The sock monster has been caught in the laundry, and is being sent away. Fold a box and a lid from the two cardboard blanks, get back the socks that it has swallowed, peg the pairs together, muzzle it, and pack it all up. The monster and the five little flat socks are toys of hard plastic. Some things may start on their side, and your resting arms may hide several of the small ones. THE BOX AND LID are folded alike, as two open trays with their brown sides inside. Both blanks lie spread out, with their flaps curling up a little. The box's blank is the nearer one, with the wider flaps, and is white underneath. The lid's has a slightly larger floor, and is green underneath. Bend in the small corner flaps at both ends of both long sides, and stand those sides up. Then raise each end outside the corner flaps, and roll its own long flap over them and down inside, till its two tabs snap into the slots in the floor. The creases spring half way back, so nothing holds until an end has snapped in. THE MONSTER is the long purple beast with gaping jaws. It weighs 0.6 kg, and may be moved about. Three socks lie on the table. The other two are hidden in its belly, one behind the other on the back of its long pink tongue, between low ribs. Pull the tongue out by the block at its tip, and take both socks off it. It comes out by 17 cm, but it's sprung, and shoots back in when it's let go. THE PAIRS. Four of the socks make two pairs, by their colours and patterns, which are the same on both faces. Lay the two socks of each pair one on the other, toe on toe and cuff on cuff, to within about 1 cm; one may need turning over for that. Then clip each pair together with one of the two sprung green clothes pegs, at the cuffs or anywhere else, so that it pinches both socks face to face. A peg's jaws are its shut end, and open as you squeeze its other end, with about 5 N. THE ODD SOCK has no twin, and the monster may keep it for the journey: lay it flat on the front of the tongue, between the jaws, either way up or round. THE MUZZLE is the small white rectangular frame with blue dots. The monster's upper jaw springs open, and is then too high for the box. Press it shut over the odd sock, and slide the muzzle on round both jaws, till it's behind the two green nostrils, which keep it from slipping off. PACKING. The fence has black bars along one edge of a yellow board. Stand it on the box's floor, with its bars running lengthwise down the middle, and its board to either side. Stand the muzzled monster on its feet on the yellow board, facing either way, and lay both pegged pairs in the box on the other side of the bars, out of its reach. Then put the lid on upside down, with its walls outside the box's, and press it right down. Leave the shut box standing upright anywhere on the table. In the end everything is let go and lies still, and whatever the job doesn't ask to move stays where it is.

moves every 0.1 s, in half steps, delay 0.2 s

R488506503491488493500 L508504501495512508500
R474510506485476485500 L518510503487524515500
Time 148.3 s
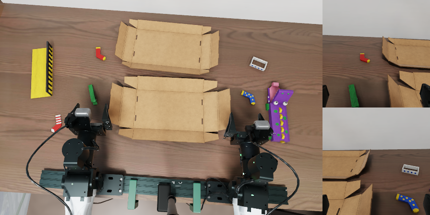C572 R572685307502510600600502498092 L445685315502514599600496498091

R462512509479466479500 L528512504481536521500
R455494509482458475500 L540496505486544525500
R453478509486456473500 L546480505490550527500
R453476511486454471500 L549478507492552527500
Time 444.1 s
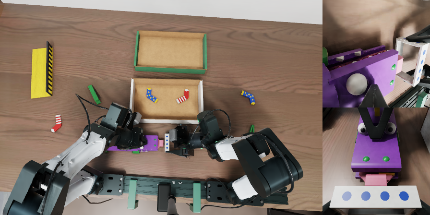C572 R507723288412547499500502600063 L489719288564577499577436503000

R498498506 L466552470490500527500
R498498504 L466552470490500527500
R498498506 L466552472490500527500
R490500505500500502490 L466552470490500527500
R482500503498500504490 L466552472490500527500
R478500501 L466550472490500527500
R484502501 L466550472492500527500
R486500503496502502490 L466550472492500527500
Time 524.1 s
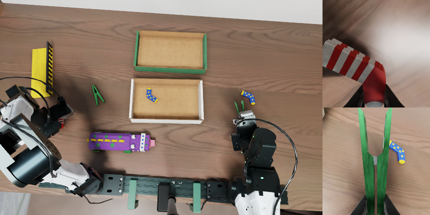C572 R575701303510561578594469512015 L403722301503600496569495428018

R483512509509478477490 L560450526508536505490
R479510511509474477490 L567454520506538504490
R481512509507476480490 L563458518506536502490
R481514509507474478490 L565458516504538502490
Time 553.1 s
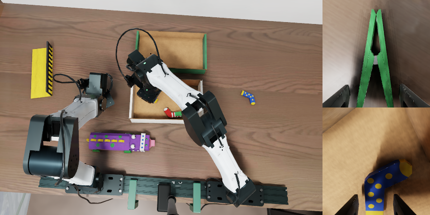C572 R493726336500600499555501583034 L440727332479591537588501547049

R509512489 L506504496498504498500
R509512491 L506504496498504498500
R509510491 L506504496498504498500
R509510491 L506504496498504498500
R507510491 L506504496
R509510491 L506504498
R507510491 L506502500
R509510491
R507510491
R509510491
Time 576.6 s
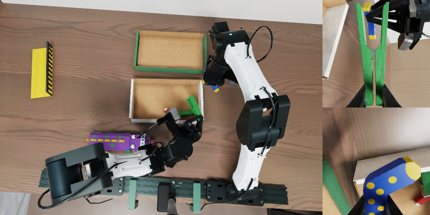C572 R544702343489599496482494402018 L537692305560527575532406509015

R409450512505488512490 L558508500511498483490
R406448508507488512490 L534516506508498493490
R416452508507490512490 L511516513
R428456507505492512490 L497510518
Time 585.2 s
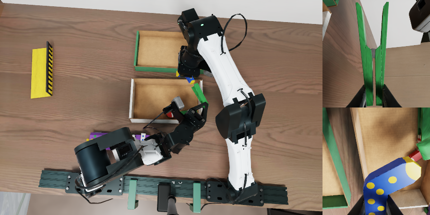C572 R521691345482598495493494400018 L541692318561516578521402504015

R494486500
R496486500
R496486500
R498486500
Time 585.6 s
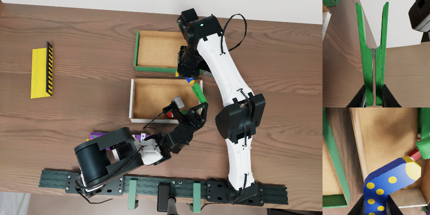C572 R520691344482598495493494400018 L541692318561516578521402504015

R498486500
R498486500
R498486500
R498486500
R498486500
R498486500
R498486500
R498486500
R498486500
R498486500
R498486500
R498486500
R498486500
R498486500
R498486502 L496500504
R498486500 L491498509
R498486500 L487498515
R498486500 L489494519
R498486500 L493490518
R498486500 L493490516
R498486502 L495490514
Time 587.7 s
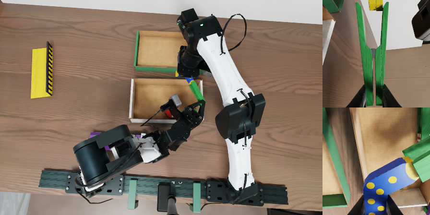C572 R520691345482598495493494400018 L539693321561517578522402504015

R498486502 L495490514
R498486502 L493490515
R498486502 L491490517
R500486502 L493490513
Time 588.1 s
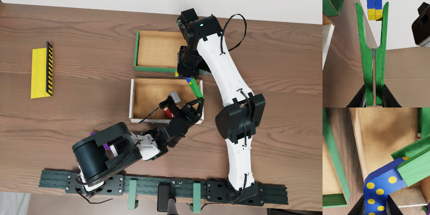C572 R520691344482598495493494400018 L538693323562517577522402504015

R500486502 L495490508
R500486502 L496490506
R500486502 L496490506
R500486502 L496490506
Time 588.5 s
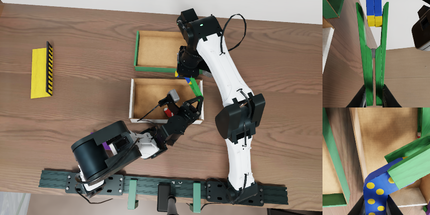C572 R520691344481598495493494400018 L537693324562517577522402504015

R500486502 L496490504
R500486502 L496490504
R500486502 L498490504
R500486502 L498490504
R500486502 L498490504
R500486502 L498490504
R502488502 L498490502
R502488502 L500492502
R502490500 L500492502
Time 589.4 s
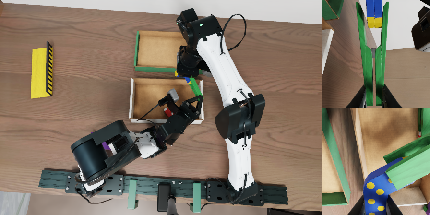C572 R519691345481598496493494400018 L537693324562516577522402503015

R502492500 L500494502
R502492500 L500494500
R502492500 L500494500
R502492500 L500494500
R502492500 L500494500
R502492500 L500494500
R502492500 L500494500
R502492500 L500494500
R504492500 L500496500
R504494500 L502496500
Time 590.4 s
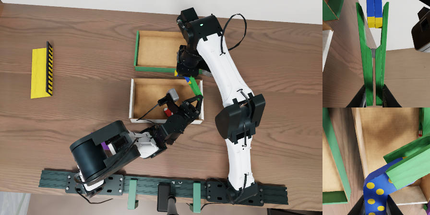C572 R519690345481598496493495400018 L537692325562516577522402504015

R502494500 L502496500
R504494500 L502496500
R504494500 L502496500500498498532
R504494500 L502496500500498498532
R504494500 L502494500500500498522
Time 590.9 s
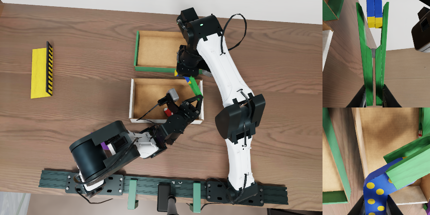C572 R519690345480598496493495400018 L537692325562517577522402504019

R504494500 L504492500
R504494500 L504492500
R502494500 L504490500
R502496500 L504490500
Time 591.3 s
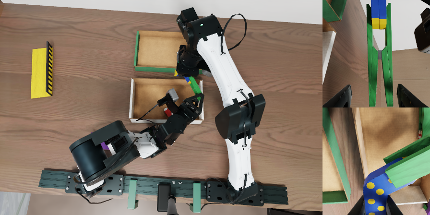C572 R519690345480598496493495400018 L536693325561518577523403504046

L504490500
L506490498
L506490498
L507490478
L507490457
L504490440
L505494427
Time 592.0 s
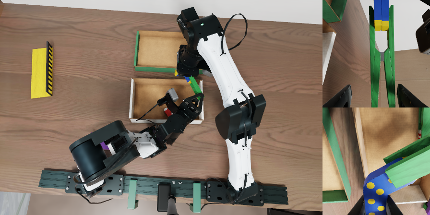C572 R519689345480598496493495400018 L536693324561517578522403504046

R479506485500488498490 L501494420
R456512471502476498490 L496492414
R448516465502472498490 L493492426502496496500
R439526454500464496490 L491492458502494496500
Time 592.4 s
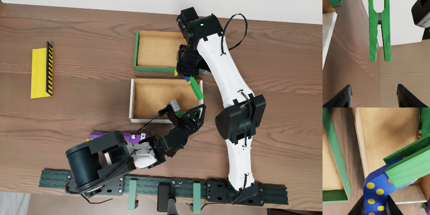C572 R518689344481598497495496400018 L538692312562517576523403504046

R439536454500460494490 L491498485500494498500
R451536461497466492490 L493496492
R449536459499464492490 L497496490
R445538458499462492490 L499500490
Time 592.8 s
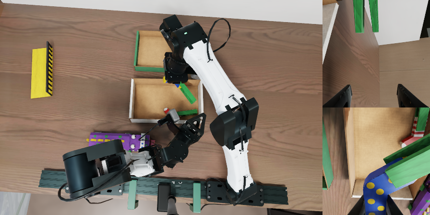C572 R508690338482598496512498401018 L537691307561516577522402503046

R453538463497466492490 L501502488
R449542459497464492490 L501502488
R445548460499462490490 L501502488
R452550467497466490490 L501502488
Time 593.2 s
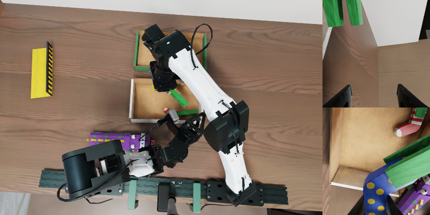C572 R498691331484599495529500404018 L537691307561516578521402503046

R445556462497464488490 L501502488
R441562464497462488490 L501502490
R450564471495466488490 L502500494
R462586476495472488490
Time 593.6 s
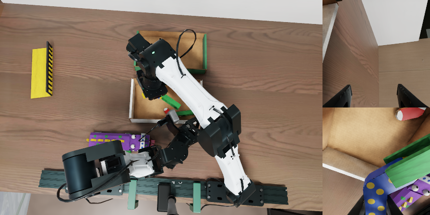C572 R490692325485599495545502411018 L537691306561516578522402503046

R475606486495478490490
R493626490493486488490
R505626484489490485490
R511604483489494487490
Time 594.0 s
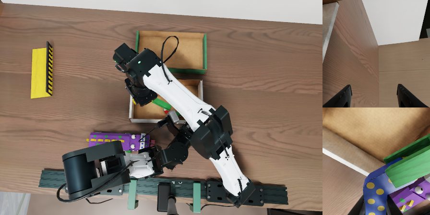C572 R482699323486599496556505417018 L537691305561516578521402504046

R509594485491494487490
R509592485491494489490
R509588485491494489490
R513584483489494487490
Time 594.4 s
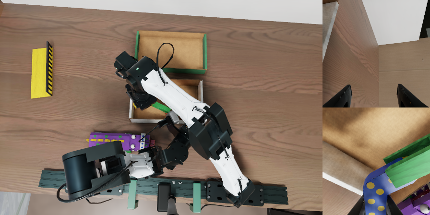C572 R482708323487599496557504418018 L537691305561516577521402503046

R511580483489494487490
R511576483491496489490
R513580483489496487490
R513580481489496487490
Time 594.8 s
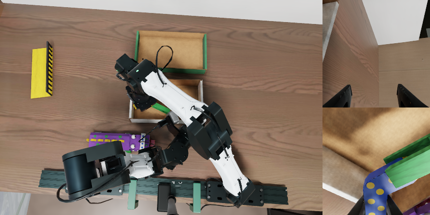C572 R481711323486599496557505418018 L537691305561516577521402503046

R511578483489496489490
R513580481489496487490
R515576479489496487490
R513570481489496487490
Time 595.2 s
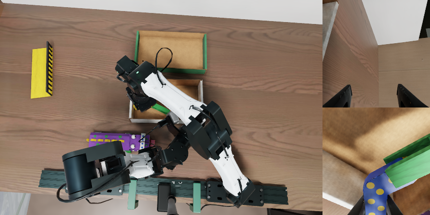C572 R481714323486599496557505418018 L537691305561516577521402503046

R513566481489496487490
R511562481489496489490
R513562481489496489490
R513562481489496489490
